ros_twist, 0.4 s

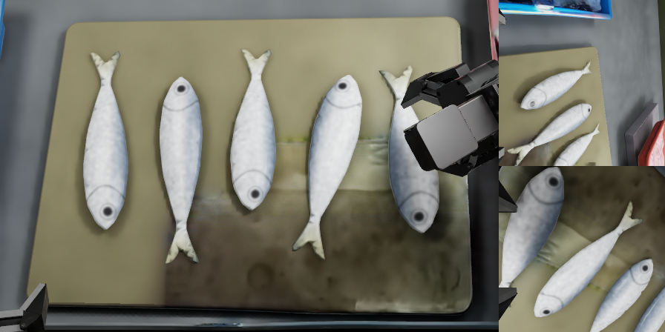R 423 -127 894, 8 41 -91, 83 47 29, 74. L 252 331 954, 78 -23 -59, -27 -96 1, 107. Camera 153 -2 1624, 30 11 -95, 3 -99 -10

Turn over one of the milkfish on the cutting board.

right_twist: {linear: {x: 0.027, y: 0.082, z: -0.030}, angular: {x: -0.30, y: -0.01, z: 0.62}}
right_gripper: {position: 0.073}
left_twist: {linear: {x: 0.000, y: 0.000, z: 0.000}, angular: {x: 0.00, y: 0.00, z: 0.00}}
left_gripper: {position: 0.107}
